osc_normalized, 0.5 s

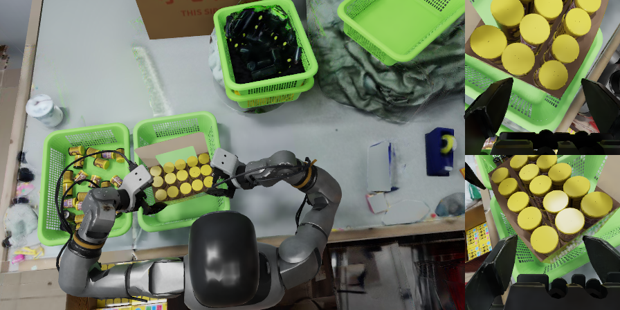R 235 32 185, 17 73 -66, 91 -38 -19, 71. L 206 184 182, 24 -55 -80, -81 -57 15, 70. Camera -21 -8 1009, 36 -2 -93, -9 -100 -1

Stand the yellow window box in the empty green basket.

[-0.100, 0.123, -0.447, -0.265, -0.028, -0.010, -0.72, -0.061, 0.076, -0.442, 0.204, 0.016, 0.057, -0.71]
